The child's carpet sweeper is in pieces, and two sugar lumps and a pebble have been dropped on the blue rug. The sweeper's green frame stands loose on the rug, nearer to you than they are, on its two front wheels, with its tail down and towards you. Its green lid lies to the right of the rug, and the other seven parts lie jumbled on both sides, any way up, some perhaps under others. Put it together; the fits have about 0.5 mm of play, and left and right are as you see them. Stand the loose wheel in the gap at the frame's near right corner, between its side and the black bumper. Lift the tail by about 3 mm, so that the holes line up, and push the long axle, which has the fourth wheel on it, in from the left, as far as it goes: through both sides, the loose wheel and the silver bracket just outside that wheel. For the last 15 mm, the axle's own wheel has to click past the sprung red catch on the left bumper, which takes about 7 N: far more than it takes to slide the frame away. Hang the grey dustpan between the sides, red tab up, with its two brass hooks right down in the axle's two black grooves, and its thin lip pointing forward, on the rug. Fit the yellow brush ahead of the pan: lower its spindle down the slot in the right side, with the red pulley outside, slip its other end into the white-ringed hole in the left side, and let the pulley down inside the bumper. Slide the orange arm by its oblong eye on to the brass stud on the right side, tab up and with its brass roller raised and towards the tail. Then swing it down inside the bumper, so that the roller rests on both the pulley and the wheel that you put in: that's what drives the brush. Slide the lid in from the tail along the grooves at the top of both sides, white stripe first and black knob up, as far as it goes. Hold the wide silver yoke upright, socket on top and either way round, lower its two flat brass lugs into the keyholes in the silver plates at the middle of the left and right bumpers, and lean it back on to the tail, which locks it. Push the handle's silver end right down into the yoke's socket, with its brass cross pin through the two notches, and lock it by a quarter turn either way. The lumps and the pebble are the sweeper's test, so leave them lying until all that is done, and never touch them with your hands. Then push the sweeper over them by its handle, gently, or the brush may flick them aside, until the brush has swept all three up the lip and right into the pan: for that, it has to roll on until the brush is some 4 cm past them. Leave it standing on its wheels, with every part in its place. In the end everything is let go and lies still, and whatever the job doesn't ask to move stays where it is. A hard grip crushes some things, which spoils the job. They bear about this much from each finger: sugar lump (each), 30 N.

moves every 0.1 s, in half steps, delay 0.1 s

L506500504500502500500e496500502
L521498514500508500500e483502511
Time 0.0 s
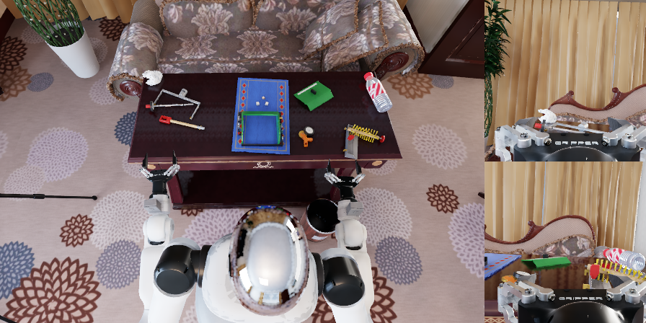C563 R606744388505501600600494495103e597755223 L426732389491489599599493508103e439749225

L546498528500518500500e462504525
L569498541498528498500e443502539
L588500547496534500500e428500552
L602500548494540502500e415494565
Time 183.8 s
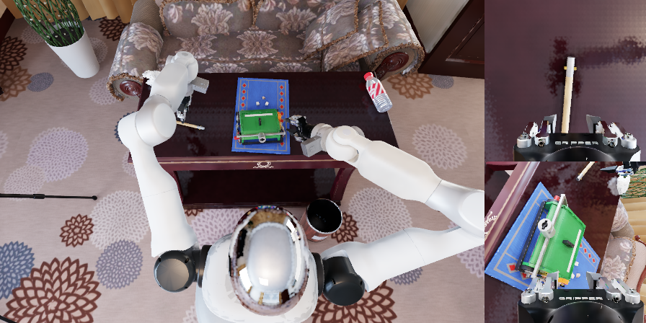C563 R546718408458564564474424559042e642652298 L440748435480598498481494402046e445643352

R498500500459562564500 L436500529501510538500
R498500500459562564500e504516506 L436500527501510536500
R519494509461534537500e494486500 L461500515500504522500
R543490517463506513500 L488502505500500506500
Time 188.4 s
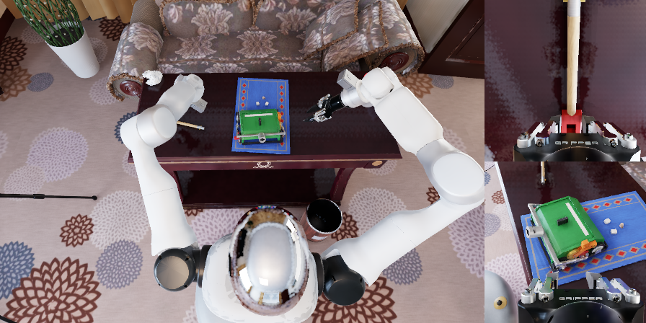C563 R566718417446582519534500594042e629643314 L421760441451586513474500403030e442650354

L500500500500500500471
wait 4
L500474496500498500490
L500450494500494500490
L498458480500482500490
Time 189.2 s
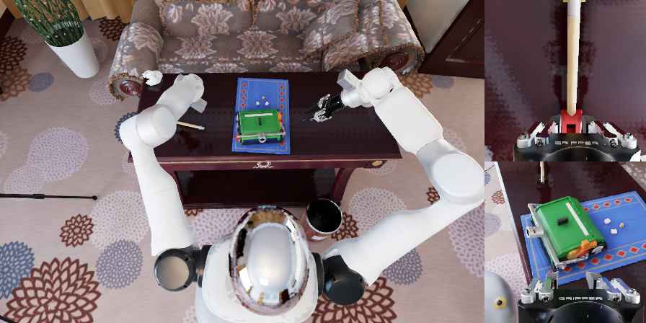C563 R566718417446582519534500594042e629643314 L420759441451586512475499403030e442649354

L497482466502470500490
L499496460500466500490
L499498458500466500490
L497496462500466502490
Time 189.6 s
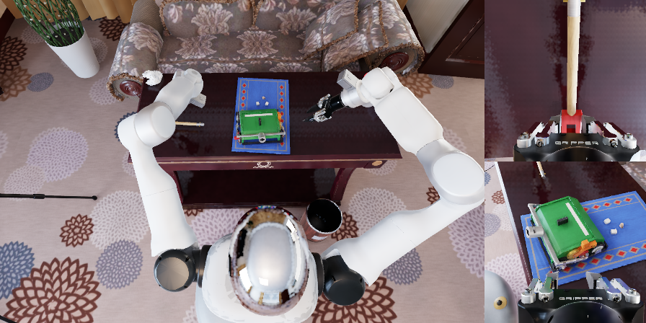C563 R566718417446582519534500594042e629643314 L419754433450587501497500400030e442647353

L497496464500470502490
L498496480502482502490
L499506488500488500490
L499514488500490500490e516502505
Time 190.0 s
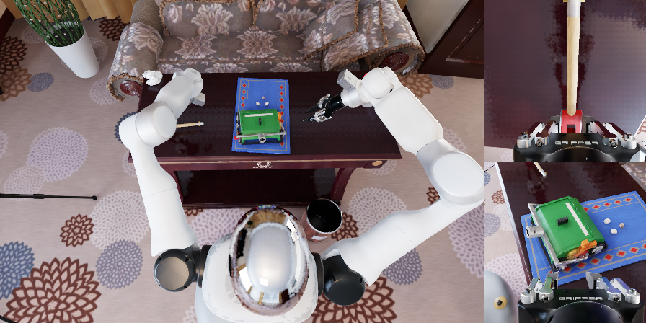C563 R566718417446582519534500594042e629643314 L419754427450586493514500401030e443647353

L497516490500492500490e519500507
L496510494500494502490
L500506496
L500508500
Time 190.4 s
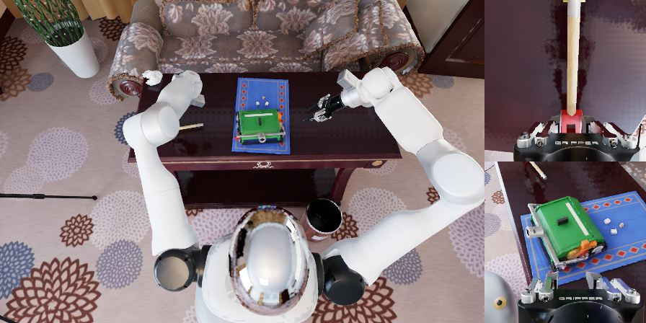C563 R566718417446582519534500594042e629643314 L419756424451586489520499402030e445648354

L502510502
L502514502e515504507
L502512502e516502505
L498502504
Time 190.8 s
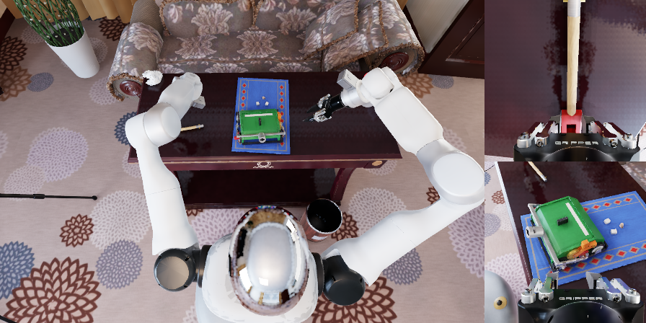C563 R566718417446582519534500594042e629643314 L419759424451587489521499402030e446649355

hold
L502498504
L502498504
hold
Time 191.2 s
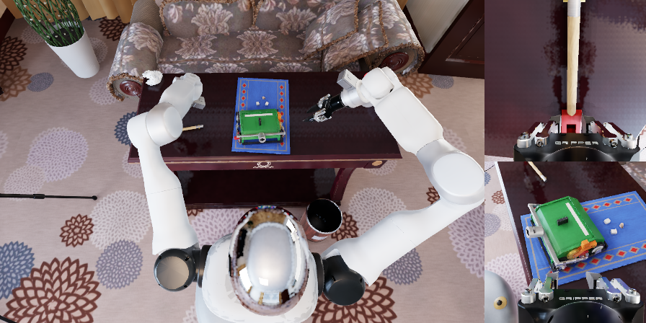C563 R566718417446582519534500594042e629643314 L418759424451586489521500402030e447649355

hold
L500500500500500500514
L500500500500500500510
L500500500500500500508
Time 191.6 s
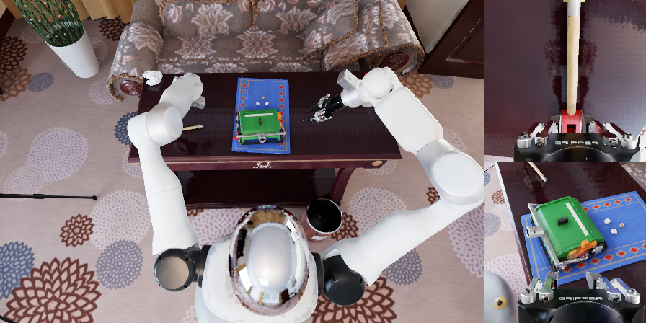C563 R566718417446582519534500594042e629643314 L419759425451586489521500402030e447649355

hold
hold
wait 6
L500500500503500486500
L502502500506500471500
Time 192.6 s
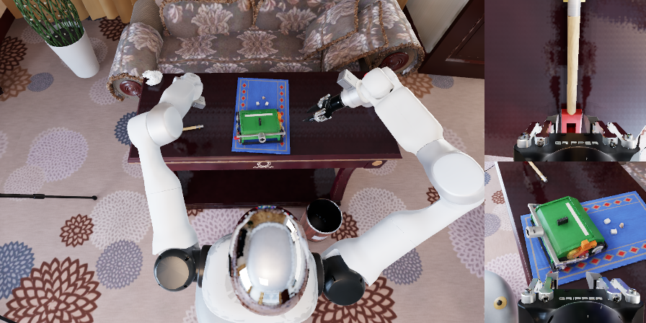C563 R566718417446582519534500594042e629643314 L419760425452587490520500402039e445648354

L496500498507498465500
L500502496507498465500
L502500498507498463500
L502500498507500463500
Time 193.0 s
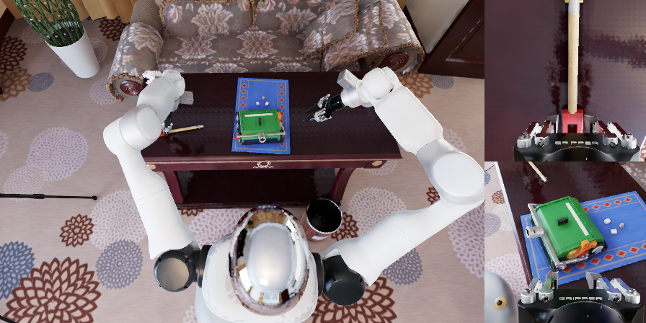C563 R566718417446582519534500594042e629643314 L419760425474596494520500402039e433646349

L502500500509500465500e443500468
L500500500509498465500e447504470
L498500496507498465500
L494500498507498465500
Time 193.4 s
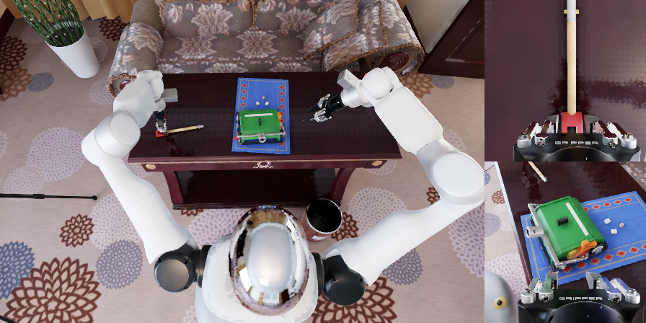C563 R566718417446582519534500594042e629643314 L420760425500600500520500402039e421647342

L496498500507498465500
L498500500507498465500
L498500500507498465500
L496500500507498465500
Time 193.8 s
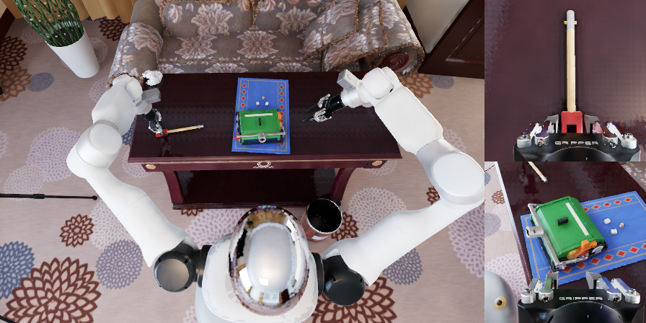C563 R566718417446582519534500594042e629643314 L420760425522598504520500402039e411652338

L496500502507498465500
L494500502507498465500
L492500501504498480462
L490500501502498496462
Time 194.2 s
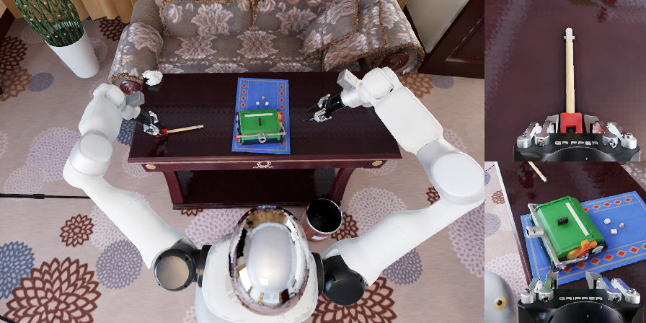C563 R566718417446582519534500594042e629643314 L421760425547588509520499402034e404661335

L498498502500500500472
L500500502500500500471
L502500502500500500471
L502500500
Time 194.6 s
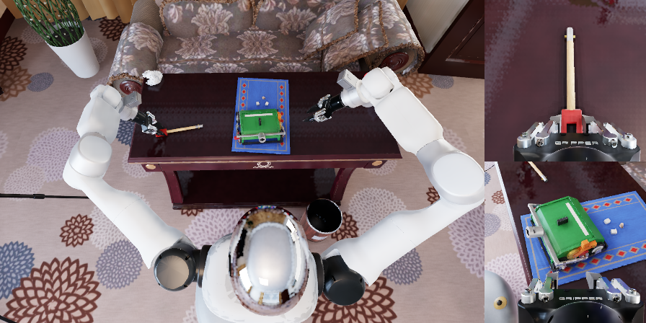C563 R566718417446582519534500594042e629643315 L420760425548587510521499402030e403662334

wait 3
R490528503501488508500 L504474498502502500490
R480556506501476518500 L508448495502504502490
R488554503499484514500 L506456496
R492544505499488512492 L519466482506508502490
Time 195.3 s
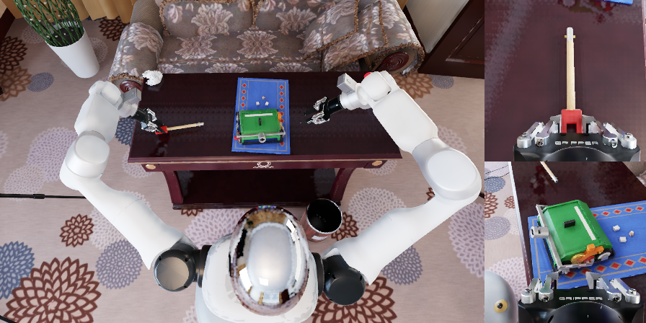C563 R564724417439578514524501597042e629647319 L421753425547587510519501402030e403659332

R485538507503482516492 L532464469508514505490
R489552507501482516494 L542452469510516503490
R486552505499482516494 L547454466510518503490
R485550507501482516500 L543458462510518505490e495454458
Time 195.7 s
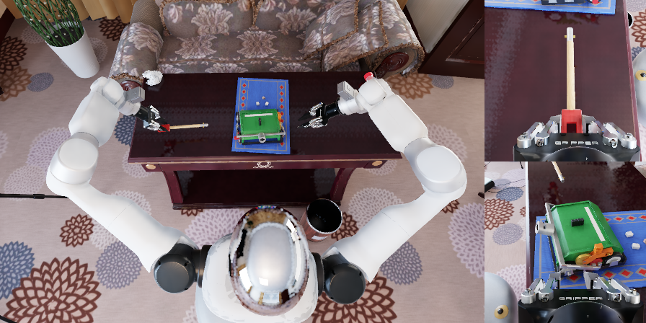C563 R561732418429570507512502599035e628656325 L427745421545588512509508401030e400652325

R485552507501482516500 L545456464510520505490e499454460
R487552507499482516500 L547458464513522507490
R485554509501480516500 L551460464513522507490
R487552509501482516500 L549464462510520503490
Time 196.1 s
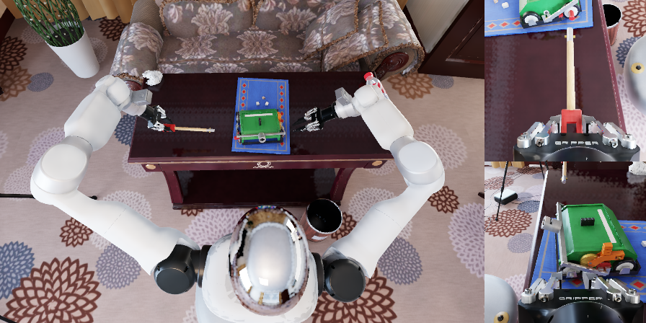C563 R558742419421561497497501600031e625666334 L436736414543589514495517402030e399644317

R495530506501492508500 L549468462512520503490
R502510506 L549468460514520505490
R502496504 L547470464512518505490
L547474464510520505490
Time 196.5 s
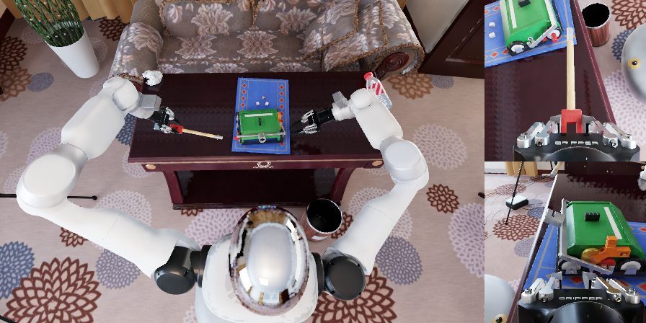C563 R556747420419557492491500600031e622674339 L445729408541590516481526405030e397640309

L551474460513522507490
L545476466512518505490
L547476464512520505490
L551478462513522507490e502482472
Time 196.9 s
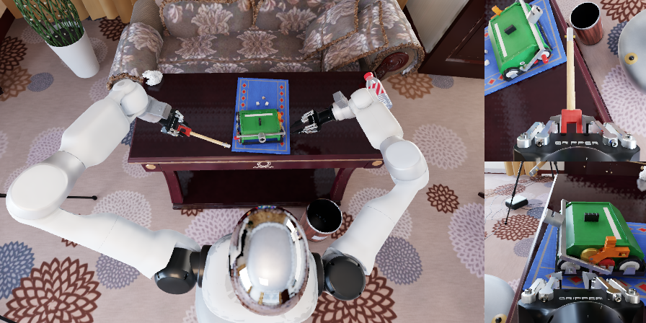C563 R556747420418557493491500600031e622674339 L454723401539590519467533412030e397637303

L547480466510520505490e504482476
L545480464512520505490
L549478462515522507490
L545480466510518505490
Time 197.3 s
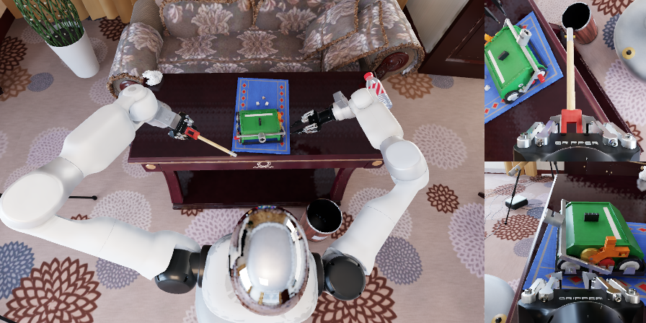C563 R556747420418557493491500600031e622674339 L464719395538590522453539421030e397634298

L545480466510518505490
L551476464515522507490
L547478466512520505490
Re494492504 L523492482523550514490
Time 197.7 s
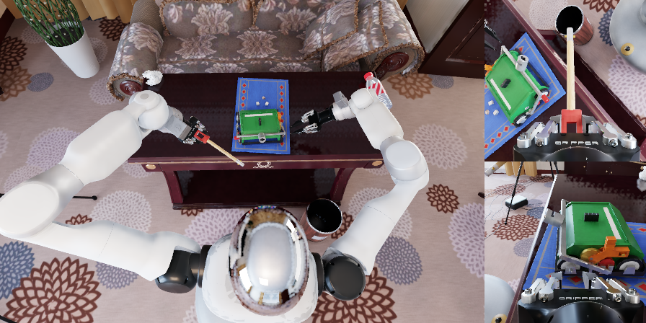C563 R556747420418557493491500600031e622673339 L473714388538589525441544432030e396633294

Re494492504 L504500496536582523490
L504500498538592523490
L504500498536592523490
L512502497543572533490
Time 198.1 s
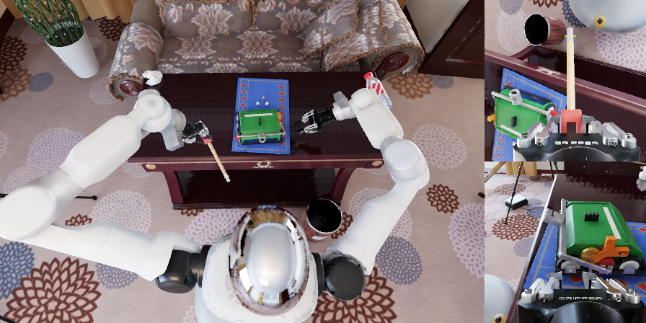C563 R557747420418557493491500600031e621673339 L475714387537589525409540489030e393639295

L512498501530532518490
L519500484506510504490e468590527
Le470586528
Le487542509
